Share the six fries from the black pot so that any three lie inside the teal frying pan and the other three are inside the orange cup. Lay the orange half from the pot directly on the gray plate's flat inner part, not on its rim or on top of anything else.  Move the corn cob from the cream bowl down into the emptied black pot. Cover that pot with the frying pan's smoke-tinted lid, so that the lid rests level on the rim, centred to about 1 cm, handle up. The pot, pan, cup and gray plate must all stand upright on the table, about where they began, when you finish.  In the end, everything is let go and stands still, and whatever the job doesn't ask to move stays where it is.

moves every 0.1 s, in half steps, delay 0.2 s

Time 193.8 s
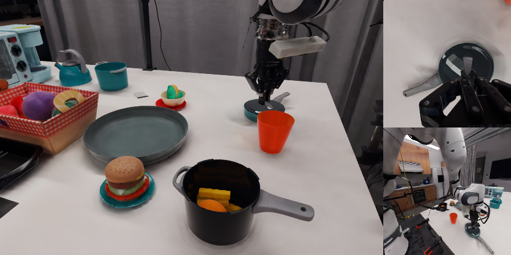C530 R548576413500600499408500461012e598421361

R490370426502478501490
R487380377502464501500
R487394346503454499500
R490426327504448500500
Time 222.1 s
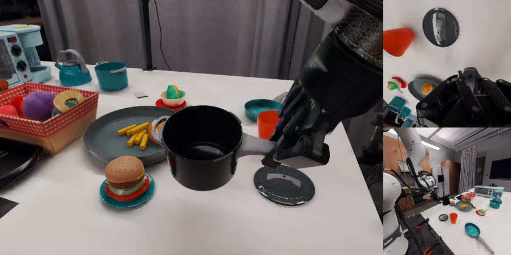C530 R524555318469590530471521406024e608406319

R512570475477518506490
R509570491486514502490
R500554496489510499490
R492538494492508498490
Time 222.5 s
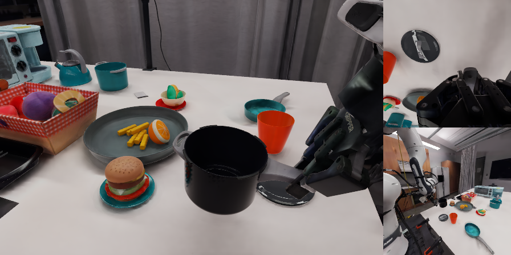C530 R530561311462591518463503407024e605407319

R487524494494508499490
R486518493494506499490
R487516494494506499490
R489516495494506499490
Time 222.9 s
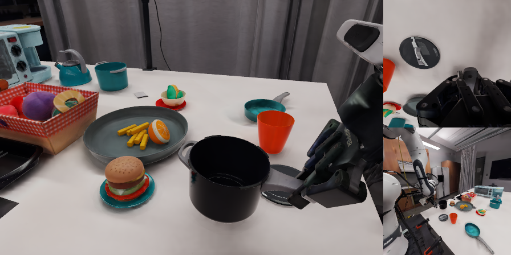C530 R531564311462591518461502408024e601409317

R491516496495506497490
R495512497
R497508501
hold
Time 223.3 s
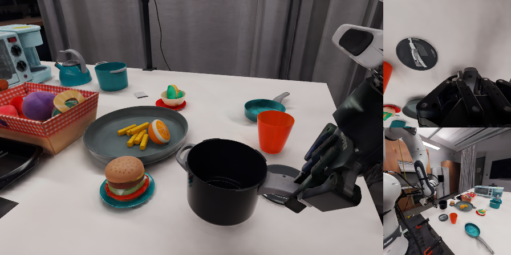C530 R530566310463591517460500408024e599410317

hold
R501496503
R502496501
R501496498
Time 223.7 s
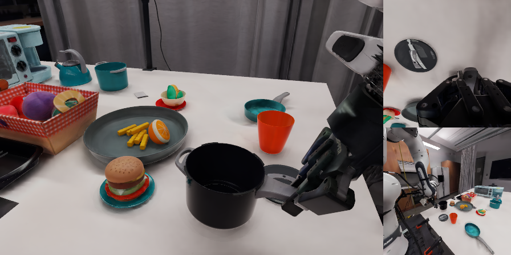C530 R529567311464592516459500409024e597411317

R501496498
R501496498
R501496498
R503496499
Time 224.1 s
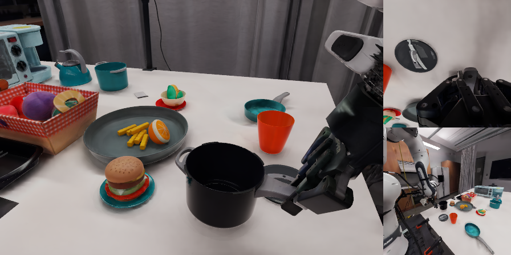C530 R529567311464592516458500409024e597411317

R503496499
R503496499
R502496501
R501496503
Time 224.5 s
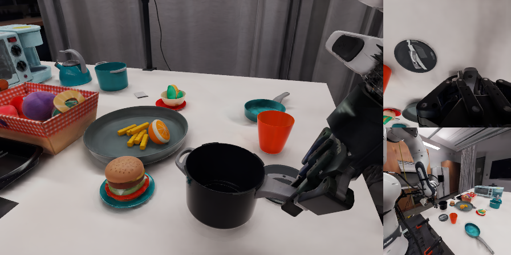C530 R529567310464592516458500409024e597411317

R503496504
R503498504
R504500502
hold
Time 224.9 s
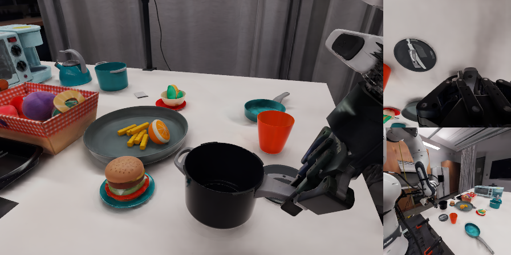C530 R529566310464592516459500409024e598411317

hold
hold
hold
hold
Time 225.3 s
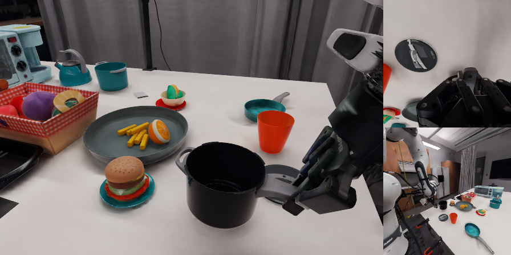C530 R530566310464592516459500409024e598411317

R496508500
R492514498
R492524498
R490534497
R494540499
R494542499
R492534498
R489526499
R487516500
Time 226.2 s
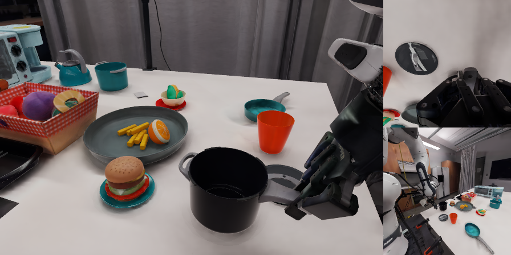C530 R531569310464592517460501409024e596412316

R487512500
R487510500498502504518
R487510500498502504518
R487510500498502504518
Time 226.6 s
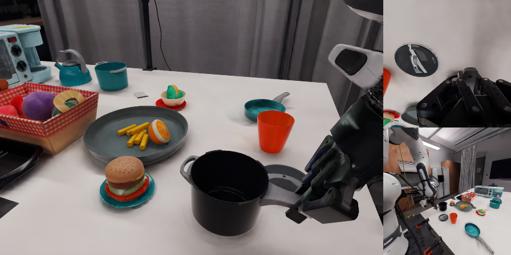C530 R531570310465592517460501409024e595413316

R487510500498502504510
R487510500
R488512501
R493512501
